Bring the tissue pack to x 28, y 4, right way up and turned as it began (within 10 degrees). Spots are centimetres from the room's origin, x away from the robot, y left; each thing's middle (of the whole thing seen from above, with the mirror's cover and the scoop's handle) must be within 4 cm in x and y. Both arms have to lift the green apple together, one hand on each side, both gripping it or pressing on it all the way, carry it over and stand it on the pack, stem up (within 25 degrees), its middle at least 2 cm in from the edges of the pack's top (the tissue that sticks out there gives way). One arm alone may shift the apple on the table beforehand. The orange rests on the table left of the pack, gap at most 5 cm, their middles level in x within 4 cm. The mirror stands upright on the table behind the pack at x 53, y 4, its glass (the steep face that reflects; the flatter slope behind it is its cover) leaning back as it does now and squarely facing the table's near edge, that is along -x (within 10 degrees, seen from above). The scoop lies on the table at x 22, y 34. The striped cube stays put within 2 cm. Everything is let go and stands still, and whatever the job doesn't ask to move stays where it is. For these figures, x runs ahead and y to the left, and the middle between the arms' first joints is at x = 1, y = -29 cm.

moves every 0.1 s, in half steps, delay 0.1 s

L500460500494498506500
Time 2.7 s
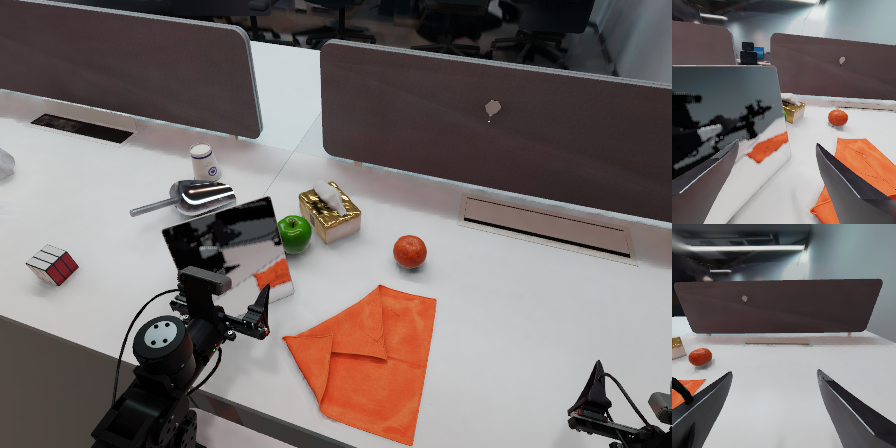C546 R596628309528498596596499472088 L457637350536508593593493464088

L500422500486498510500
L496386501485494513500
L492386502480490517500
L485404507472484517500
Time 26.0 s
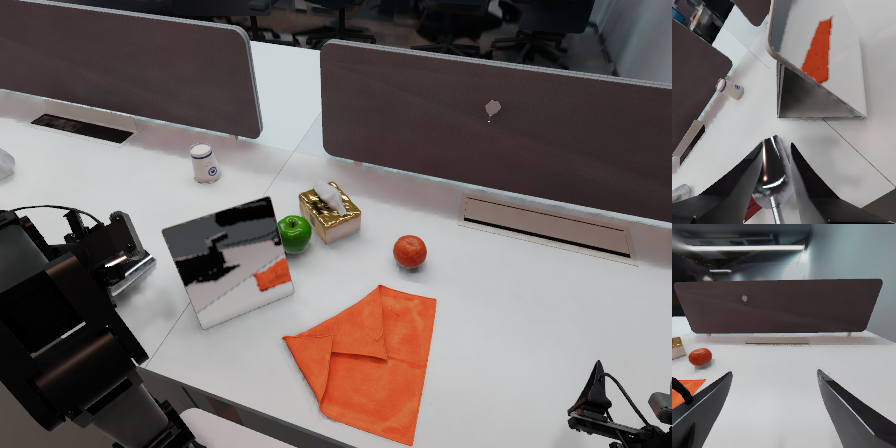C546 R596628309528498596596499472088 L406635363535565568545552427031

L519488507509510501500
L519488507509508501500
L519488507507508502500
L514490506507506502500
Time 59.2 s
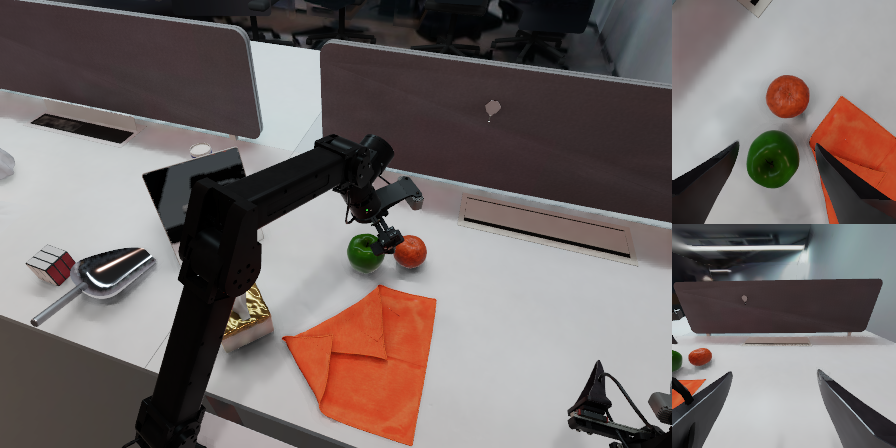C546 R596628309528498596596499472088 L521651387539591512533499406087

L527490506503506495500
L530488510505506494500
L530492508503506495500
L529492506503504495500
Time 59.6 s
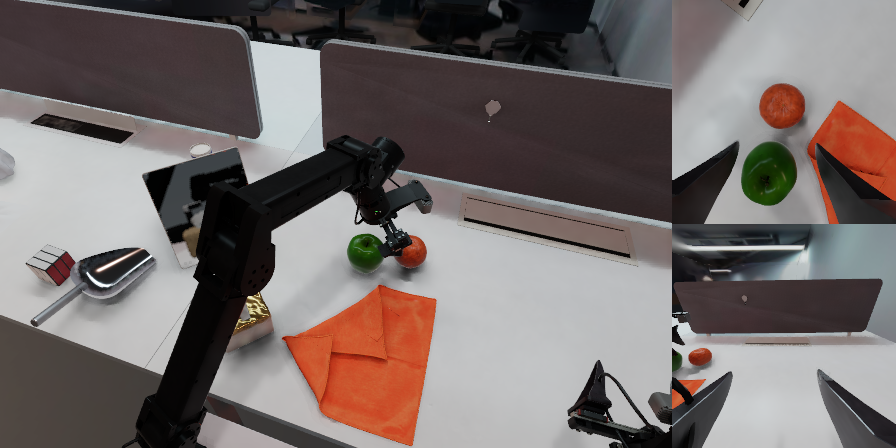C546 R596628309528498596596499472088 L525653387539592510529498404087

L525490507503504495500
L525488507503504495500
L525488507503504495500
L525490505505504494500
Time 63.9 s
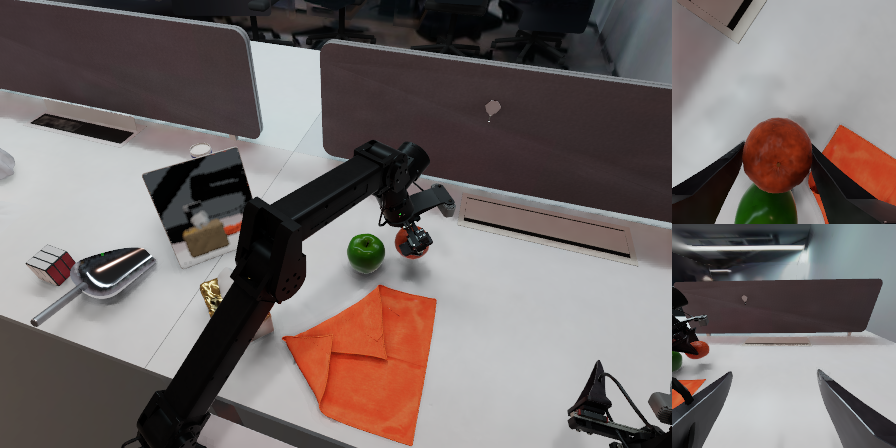C546 R596628309528498596596499472088 L536657390540591509526498403072

hold
hold
hold
L480468496
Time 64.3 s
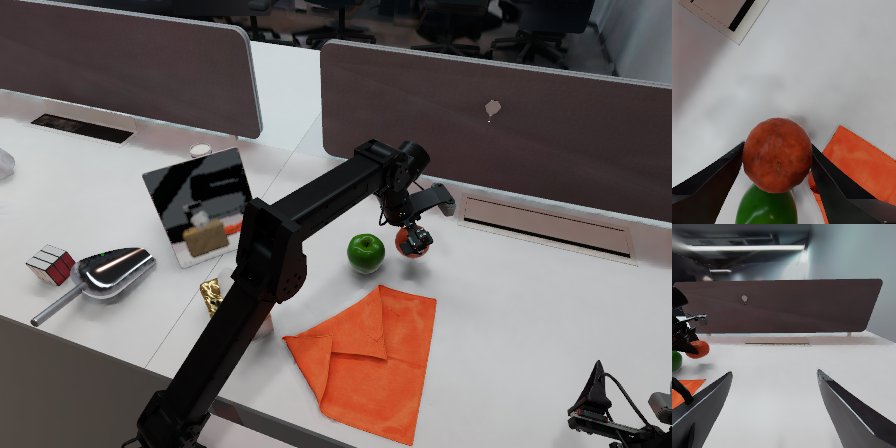C546 R596628309528498596596499472088 L536656390540591509526498404072

L460436491
L444428488
L436438490
L434468489
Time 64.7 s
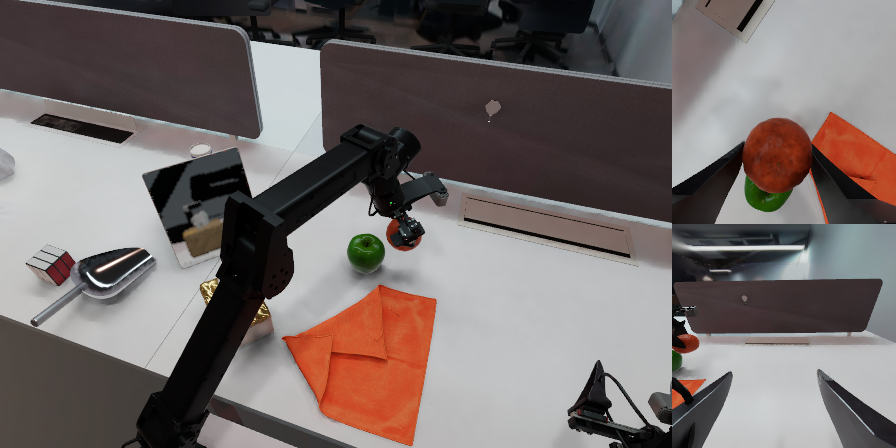C546 R596628309528498596596499472088 L529647388540591509527497404072

L433482487
L434486489503504495490
L436486490505504494490
L437488492505502494490
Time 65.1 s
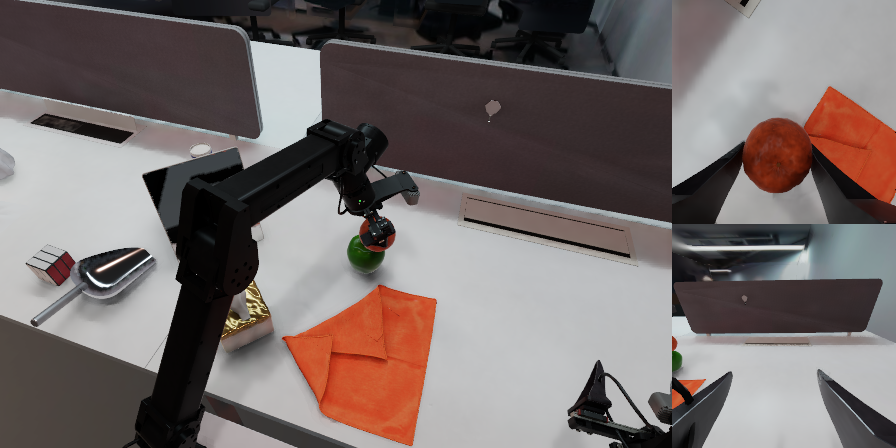C546 R596628309528498596596499472088 L515645385539592507527496404072

L436490490
L436488488
L434490489
L434490489
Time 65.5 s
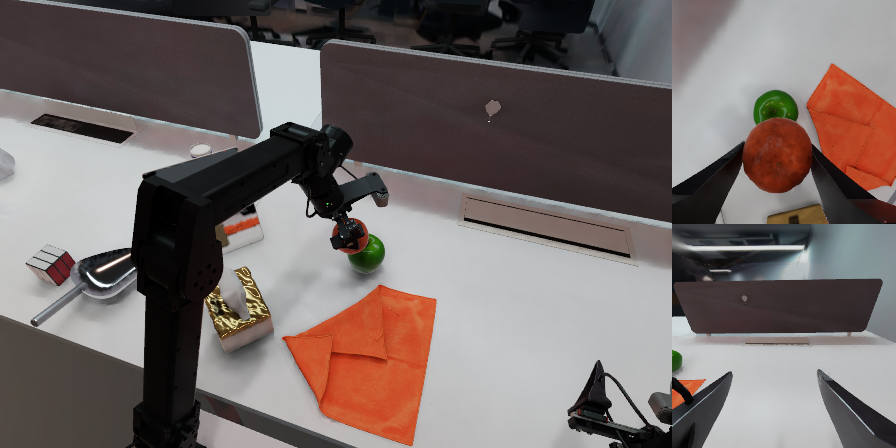C546 R596628309528498596596499472088 L499644382540591508528497404072

L434492489
L433492487
L433492487
L435494484
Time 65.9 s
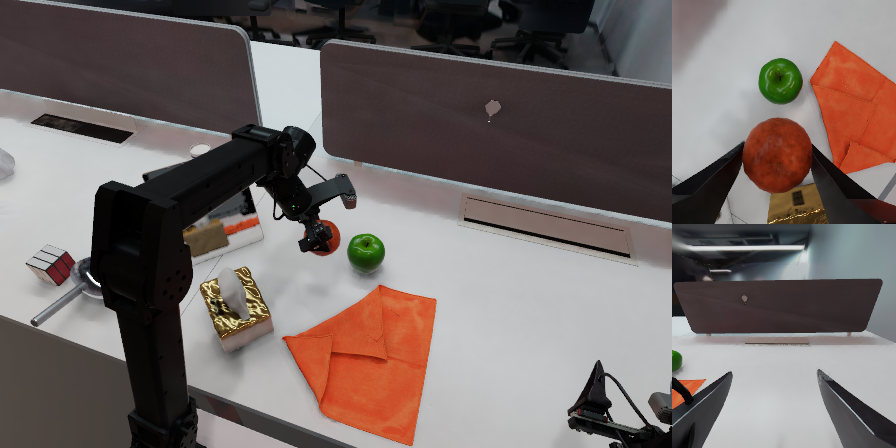C546 R596628309528498596596499472088 L487643380540591509528497404072

L434494482
L434494482
L432494483
L433496481
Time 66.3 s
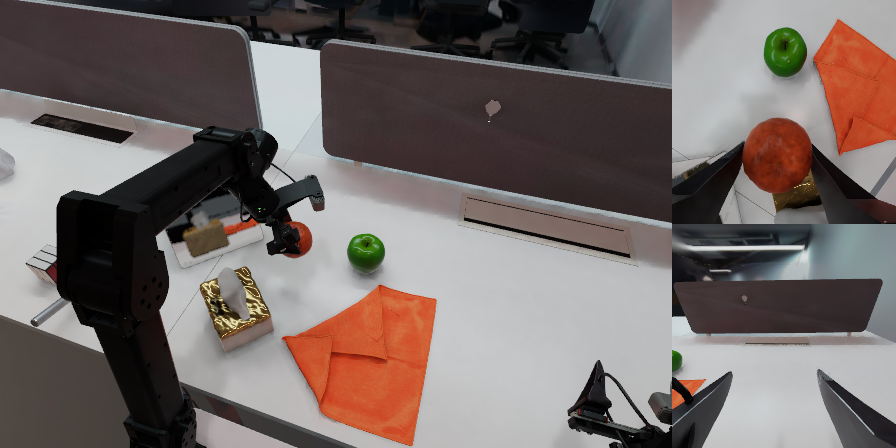C546 R596628309528498596596499472088 L474642378541591510528498404072

L433496481
L433496481
L433496481
L435496480
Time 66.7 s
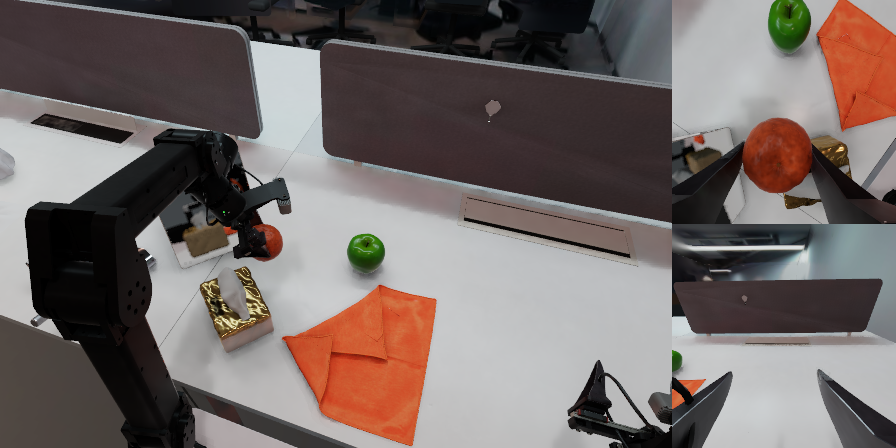C546 R596628309528498596596499472088 L460642376541591510528498404072

L435496480
L435496480
L435496480
L437496477
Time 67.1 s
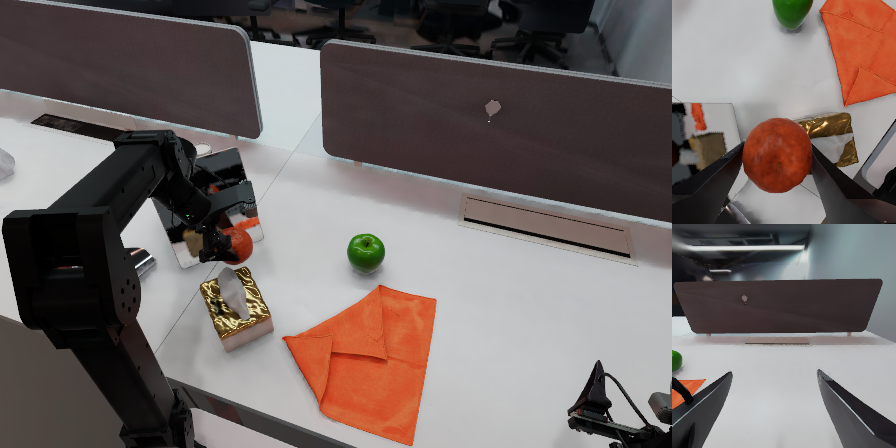C546 R596628309528498596596499472088 L446641373541591510528498404072

L437498479
L438504481
L438510483
L445526483
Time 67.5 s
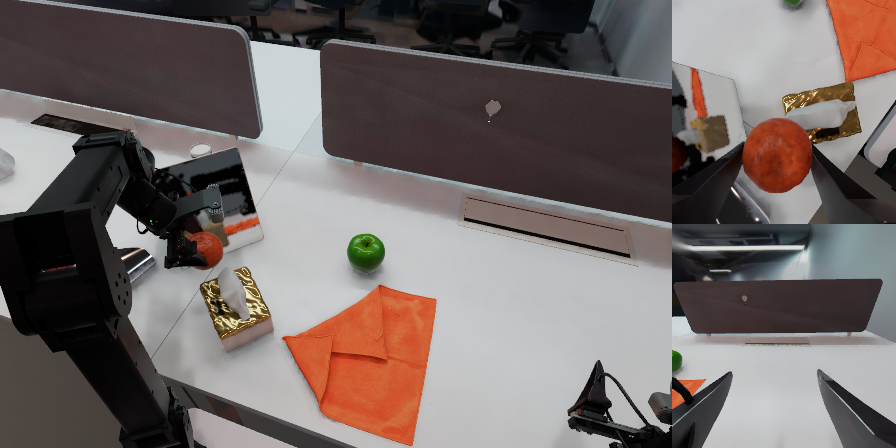C546 R596628309528498596596499472088 L432642370541591510528498404072

L449536484
L457550488
L462556491
L480534496
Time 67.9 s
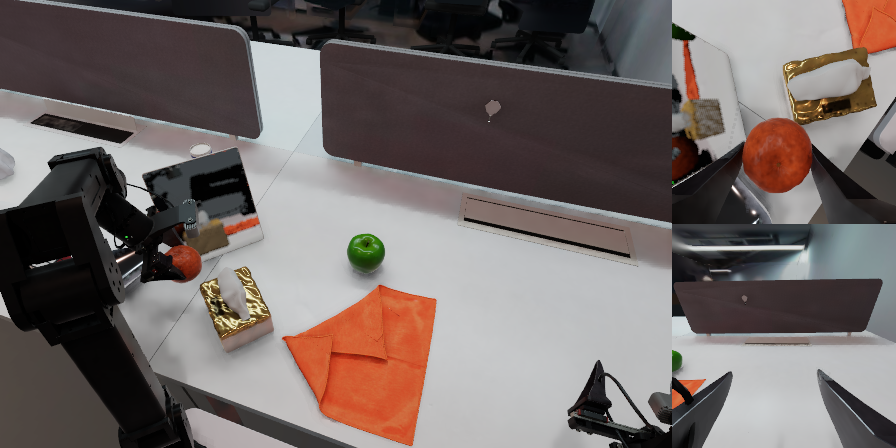C546 R596628309528498596596499472088 L422649367542590509527497404072

L484532496
L486536496
L484540495
L491522497
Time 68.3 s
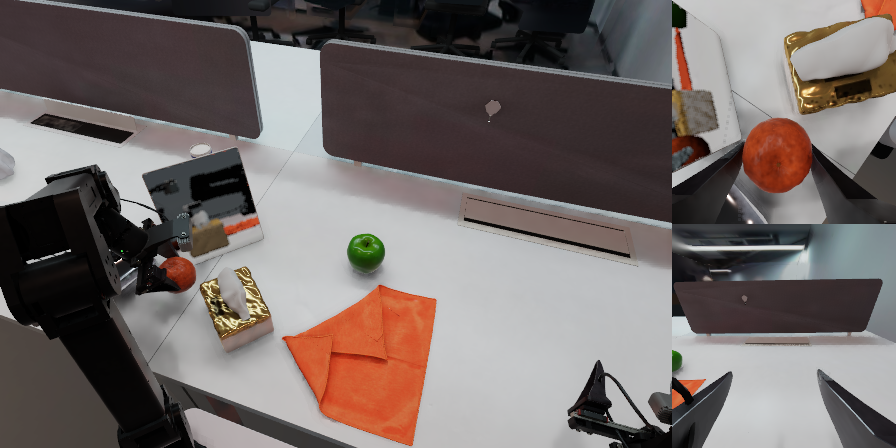C546 R596628309528498596596499472088 L417657367542590509527498404072

L497520497
L501522496
L499524496
L499520496
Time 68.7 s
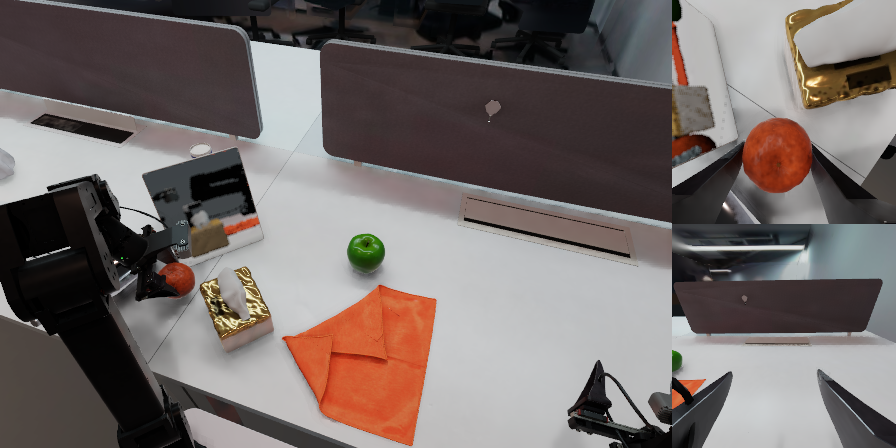C546 R596628309528498596596499472088 L416661367542590510526498404072

L499516496
L501516498
L501516496
L501516496
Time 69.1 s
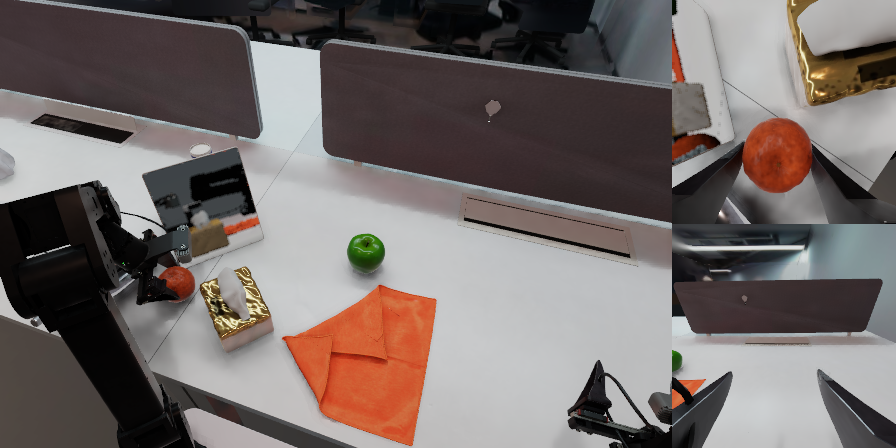C546 R596628309528498596596499472088 L415664367542590510526499404072

L501510496
L503506495
L503506495
L503506495
L503506495
L503506495
L503504495
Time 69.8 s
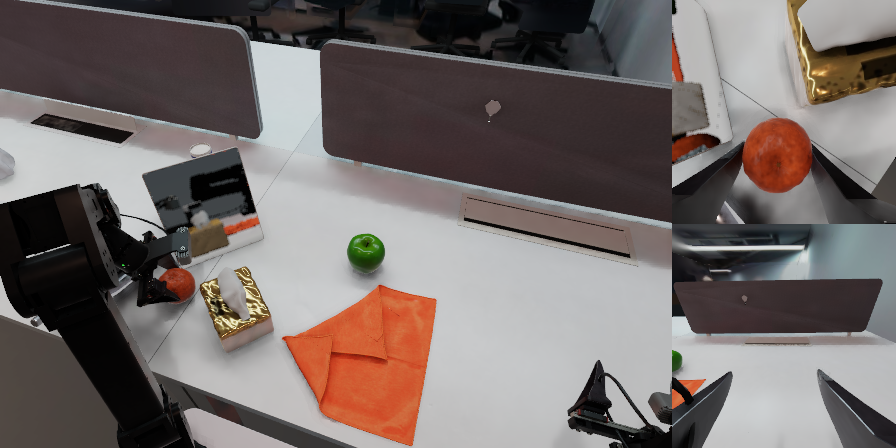C546 R596628309528498596596499472088 L415665367542590510527499404072

L503504495
L503504495
L503504497
L501504498
L501504496
L501504496
L501504496
L501504496
L501504496
L501504496
L501504496496498501514
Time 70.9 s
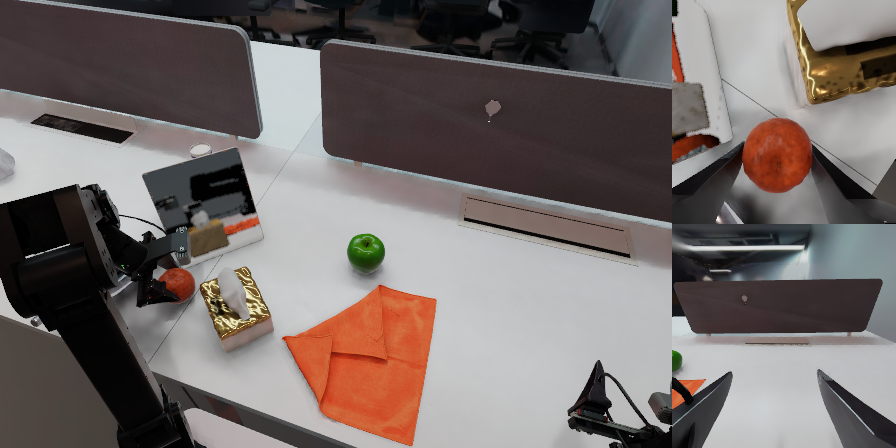C546 R596628309528498596596499472088 L415665367543590511527499404072

L501504496496498501511
L499502498499498502507
L497492503
L497492503
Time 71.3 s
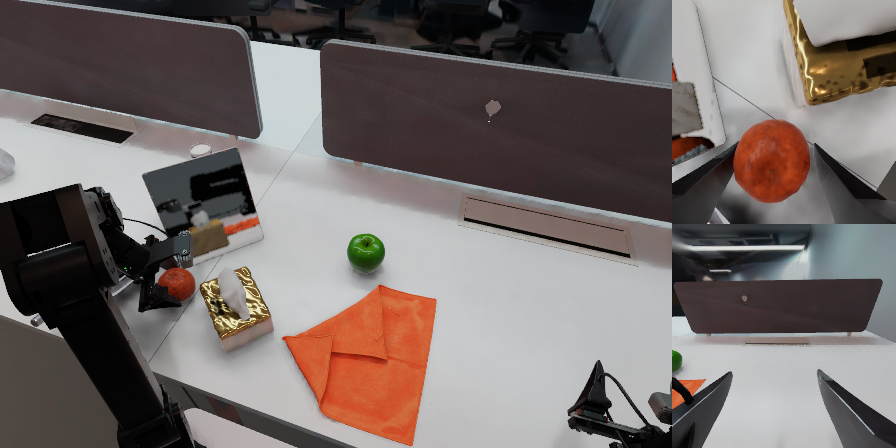C546 R596628309528498596596499472088 L416666366543590509526497404082

L499494502
R484502517489492499500 L489468499
R469504535479482500500 L478442496
R471498530485484498500 L481448493
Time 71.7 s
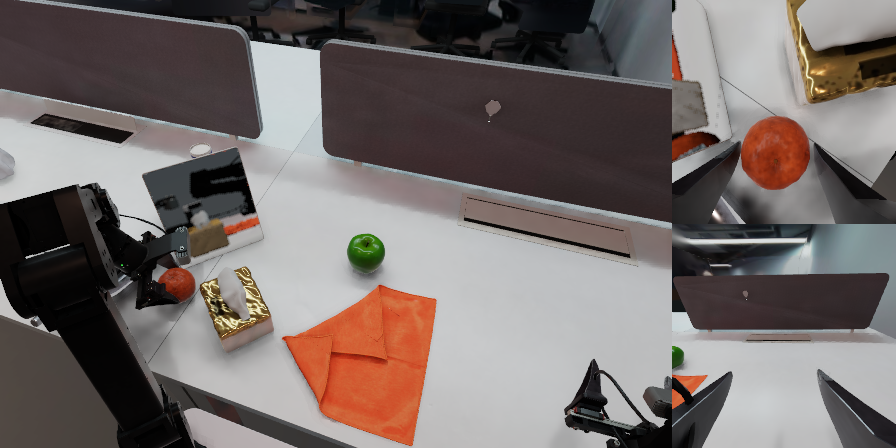C546 R595629311525504597597498475088 L414662366542590511528498404082

R467496535486482496500 L517458495496506495500
R457500544482476495500 L547456502493508492500
R470496532489482497500 L539466505496506493500
R466496533491478499500 L548474506497504490500
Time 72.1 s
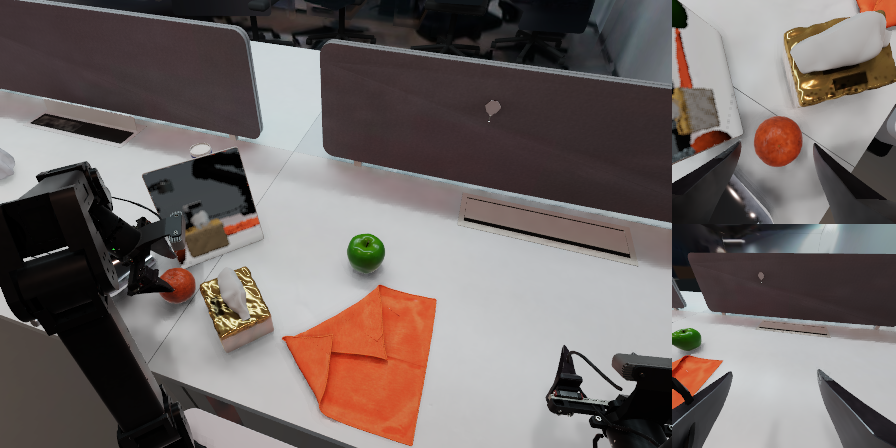C546 R588631318512518598599495489088 L418653367544589508524496403082

R457502544489470497500 L559478509495504491500
R447504554493460496500 L576476517497504489506
R445504554497458497500 L576478517497504489506
R445504554499458496500 L574482517497502489500
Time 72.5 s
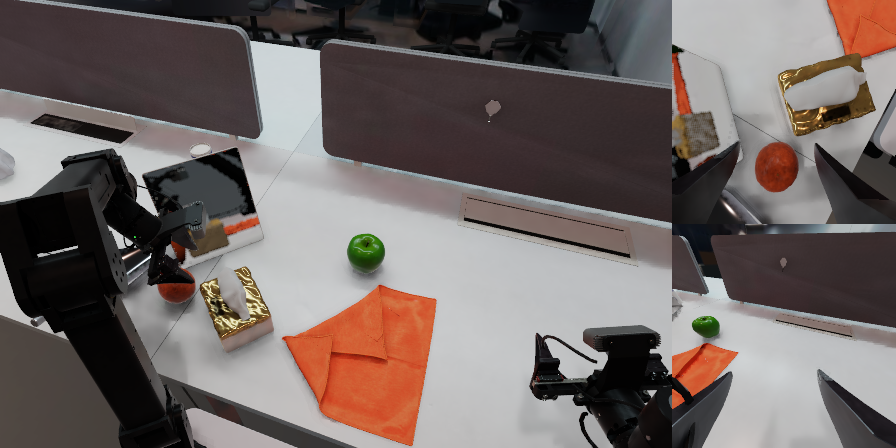C546 R581634326495526596600494507088 L428650369548588504520493402086

R447502554503458495500 L576484517499502490500
R445504552503458495500 L576488517499502490500
R445506552501458496500 L575488519501502491500
R447506552498458494500 L573490522501502491500
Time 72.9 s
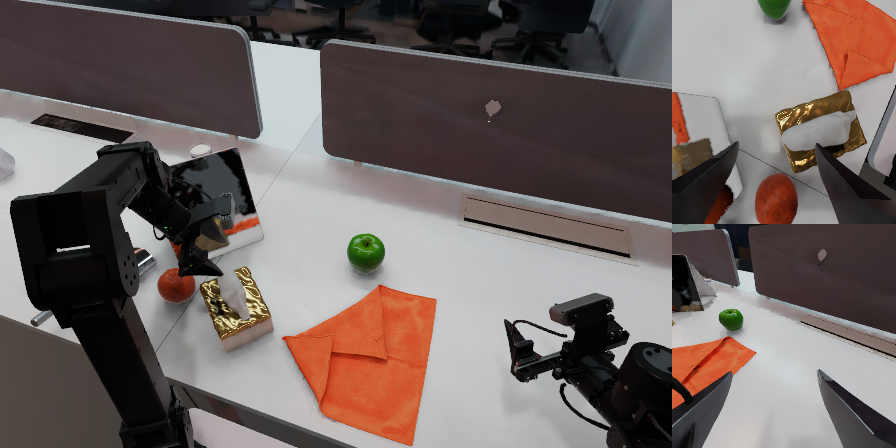C546 R572637337471529591595494532088 L442648372552585500517490402087

R446510550498458492500 L574492523503502491500
R446512548495458491500 L574494523504502493500
R445518546491458492500 L576498523504502493500
R446520544491460492500 L576500523504502493500
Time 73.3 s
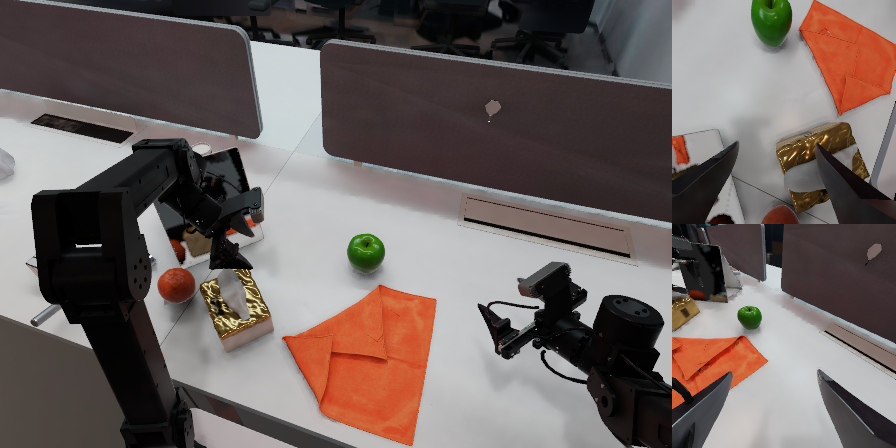C546 R563639349451534581584491554088 L456647375555584500514491401087

R448524541492460494500 L575500525505500490500
R448524541493462496500 L575500525505502488500
R447522539491462499500 L577500525505504488500
R447522539492462500500 L577502525505504488500
